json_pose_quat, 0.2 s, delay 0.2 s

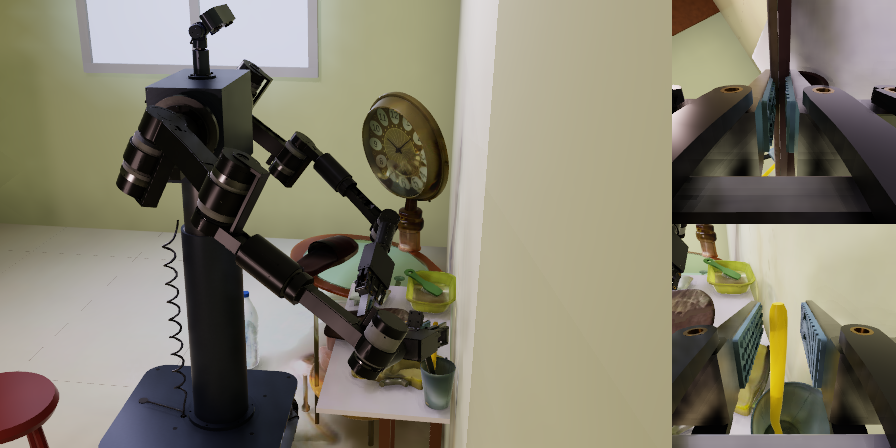R 582 -400 181, 36 90 -26, 93 -34 11, 26. L 418 -137 73, -14 -90 -41, 53 28 -80, 6. Camera 525 -1775 909, -10 93 -34, 99 11 0
{"right": {"position": [0.582, -0.400, 0.181], "rotation": [0.313, -0.630, -0.482, -0.523], "gripper": 0.026}, "left": {"position": [0.418, -0.137, 0.073], "rotation": [0.097, 0.271, 0.794, -0.535], "gripper": 0.006}}

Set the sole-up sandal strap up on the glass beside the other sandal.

{"right": {"position": [0.580, -0.399, 0.191], "gripper": 0.028}, "left": {"position": [0.417, -0.137, 0.084], "rotation": [0.098, 0.274, 0.794, -0.534], "gripper": 0.000}}
